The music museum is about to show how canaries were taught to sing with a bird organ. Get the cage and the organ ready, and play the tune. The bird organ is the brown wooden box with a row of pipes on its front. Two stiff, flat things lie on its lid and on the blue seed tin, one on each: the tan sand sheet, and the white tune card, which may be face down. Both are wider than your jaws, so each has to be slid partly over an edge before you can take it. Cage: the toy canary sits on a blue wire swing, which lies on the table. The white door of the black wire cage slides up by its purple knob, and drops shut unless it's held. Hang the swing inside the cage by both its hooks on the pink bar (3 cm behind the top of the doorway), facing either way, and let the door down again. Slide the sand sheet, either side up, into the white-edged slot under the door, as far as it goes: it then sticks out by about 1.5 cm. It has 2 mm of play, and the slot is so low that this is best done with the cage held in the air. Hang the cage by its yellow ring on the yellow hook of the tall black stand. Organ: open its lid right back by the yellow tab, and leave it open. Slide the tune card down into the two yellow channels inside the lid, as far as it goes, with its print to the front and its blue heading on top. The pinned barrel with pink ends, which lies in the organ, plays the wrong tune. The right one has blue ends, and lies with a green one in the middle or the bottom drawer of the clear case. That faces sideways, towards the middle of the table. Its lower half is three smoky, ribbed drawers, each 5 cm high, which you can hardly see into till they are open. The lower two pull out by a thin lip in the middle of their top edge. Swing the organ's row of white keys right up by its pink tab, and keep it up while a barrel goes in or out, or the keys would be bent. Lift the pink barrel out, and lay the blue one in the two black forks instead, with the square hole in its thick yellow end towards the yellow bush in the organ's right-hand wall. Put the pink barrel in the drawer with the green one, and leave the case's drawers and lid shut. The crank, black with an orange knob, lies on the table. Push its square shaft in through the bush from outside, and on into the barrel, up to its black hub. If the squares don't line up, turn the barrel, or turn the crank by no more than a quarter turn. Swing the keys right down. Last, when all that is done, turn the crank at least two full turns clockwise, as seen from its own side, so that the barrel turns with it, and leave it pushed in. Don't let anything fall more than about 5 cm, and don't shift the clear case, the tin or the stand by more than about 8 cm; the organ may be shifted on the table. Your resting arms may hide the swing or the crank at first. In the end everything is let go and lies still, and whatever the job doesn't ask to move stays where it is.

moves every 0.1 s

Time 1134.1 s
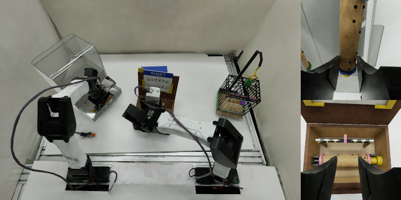C560 R504682347519551584598495481038 L428711367512596524579505438031

R496484490494498505500
R495484490494498506500
R495484490494498506500
R496486491495499506500
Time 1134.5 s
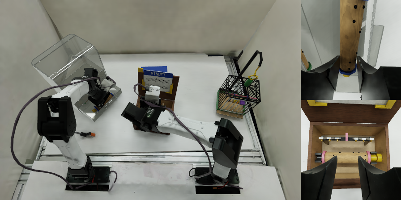C560 R503679346518554582598496481038 L428711367512596524579505438031

R497488492495499505500
R498490493496499504500
R499492494496499504500
R498492495497499504500
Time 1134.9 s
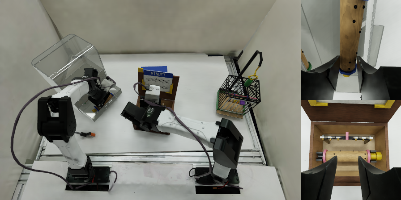C560 R503678345518555581598496481038 L428711367512596524579505438031

R498493495497499504500
R498492496498499504500
R499493497499499503500
R499495498
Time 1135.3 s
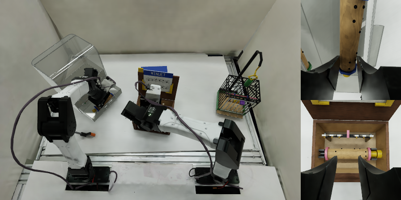C560 R503676344515557580598499482038 L428711367512596524579505438031

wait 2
R500502501
R500502501
R500502501
R500502501
R500502501
R500502501
R500502501
R500502501
R500502501 L498497502504498504490
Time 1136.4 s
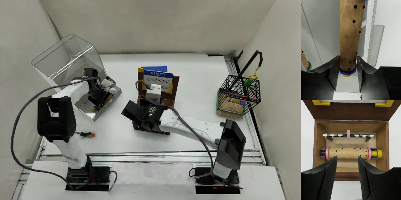C560 R502676344515558580598500482038 L427711367512596524579506439031

R500502501 L497495504508496508490
R500502501 L491496505509495509490
L489496506507495508490
R500502501 L493503503503497506490
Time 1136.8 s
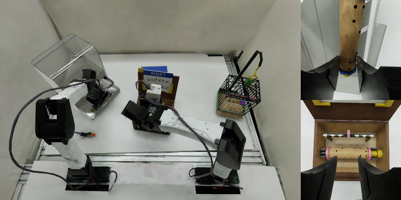C560 R502676344515558580598500482038 L424711368506595531582513444031

L498508499500498505490
R500502500 L501511497498499504490
R501502500 L502512496497500503490
R501502500 L504511494496500502490
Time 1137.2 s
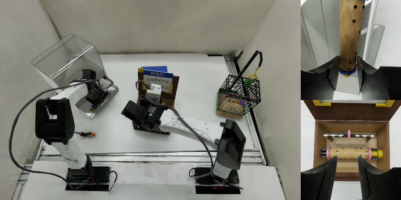C560 R502676344514557581598500482038 L423711369503594533582516445031

R501502500 L505511494496500501490
R501502500 L505511494496500501514
R501502500 L505511494496500501507
R501502500 L505511494496500501507
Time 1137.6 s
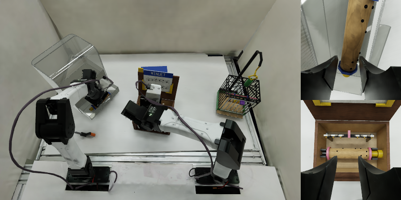C560 R502676344515557581598500482038 L422711369501594533582518446039

L507510493496501500500
L507507494496502500500
L507504495498503499500
L507499498499503499500
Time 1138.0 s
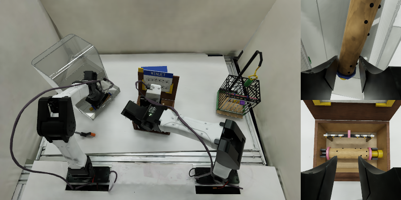C560 R502676344515558580598500482038 L422714368500595530583516447038

L507497498
L506496499
L505496500
L505496500
L504498501
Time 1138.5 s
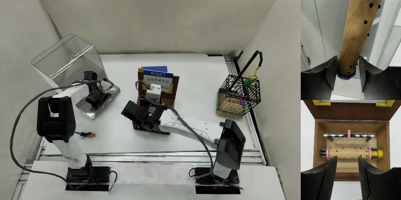C560 R502676344515558580598500482038 L422714368501596529583516446038

L504499502
L503500503
L502502503
L501502503
L501502503
L501502503
L501502503
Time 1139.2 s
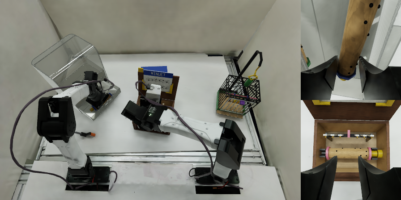C560 R502676344515558580598500482038 L422714367501596529583515446038

L501502503501501500462
L501501503501501500462
L501501503501500500464
L500501502501499500464
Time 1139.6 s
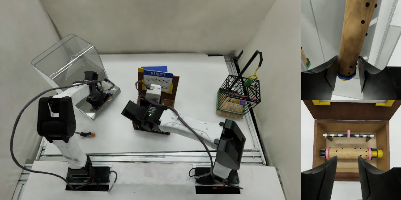C560 R502676344515557580598500482038 L423715367502596529582515444036

L500501502501499500465
L500501502
L500501502
L501498505501500500490
L502495506501502499490
L502495506
L502495506
L502495506
L502496506
L502496506
L501496506
L500496505
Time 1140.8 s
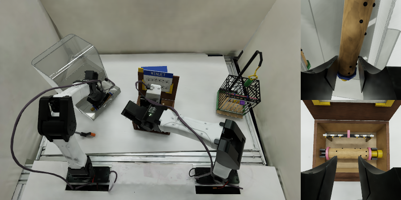C560 R502676344515557580598500482038 L424715368504596528581514444036

L500496503
L499496502
L499496502
L499496502
L499496502
L499496502
L499497501
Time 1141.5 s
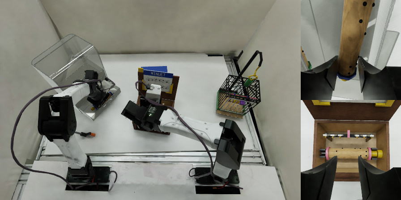C560 R502676344515557580598500482038 L424714369504596529581514443035

L498497501
L499498500
L499498500
L499498500
L499498500
L499498500
L499498500
L499498500
L499498500
L499498500
hold
L501486500501497501490
L504473501502496501490
L504465498502494501490
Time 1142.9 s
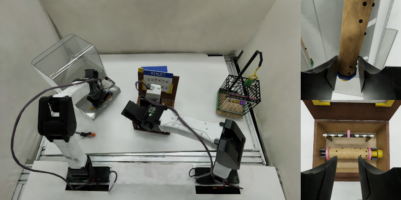C560 R502676344515557580598500482038 L424711369502596529581515443035

L504463495501492501490
L504465490500491501490
L504469486498491501490
L510473483498495500490
